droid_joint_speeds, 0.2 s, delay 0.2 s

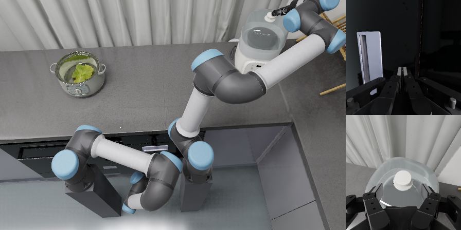R joints -242 -74 64 -95 -47 -69, 572 -721 1144, 69 16 -71, 22 -97 0, 66. L joints -294 -1 117 -171 -38 138, 197 -67 289, 87 -1 -50, 50 0 87, 1. Camera -409 -144 1917, 51 -4 -86, -7 -100 0

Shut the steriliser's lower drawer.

[0.00, 0.00, 0.00, 0.00, 0.00, 0.00, 0.22, 0.00, 0.00, 0.00, 0.00, 0.00, 0.00, 1.00]
